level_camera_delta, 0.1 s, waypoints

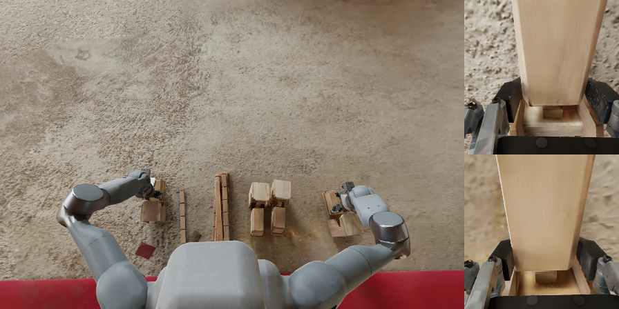R 568 1385 318, 0 100 -1, 99 0 13, 59. L -413 1378 383, 0 100 -1, 100 0 2, 64. Camera 1453, 0 90 43, 100 0 0

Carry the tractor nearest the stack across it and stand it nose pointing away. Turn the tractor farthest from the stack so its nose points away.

R500500500501499500524 L500500500500500500519
